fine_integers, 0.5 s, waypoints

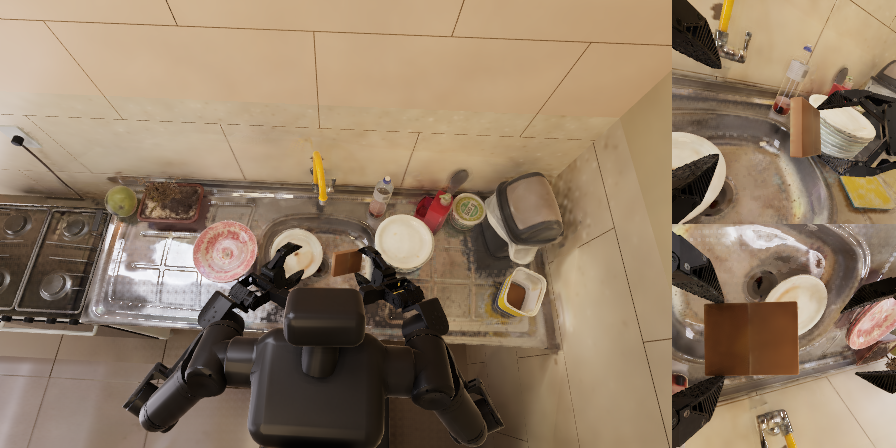R 352 -83 115, 59 59 -55, 72 -6 69, 83. L 349 84 150, 66 -61 -44, -59 -5 -81, 94. Camera -27 -31 1337, 38 2 -92, 5 -100 0
35247,-8281,11535,17042,20847,14348,8265,34936,8419,14981,-14948,20197,-15364,9374

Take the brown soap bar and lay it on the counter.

40443,876,11274,14647,20655,14037,6762,35001,8241,14909,-14861,20229,-15374,9460
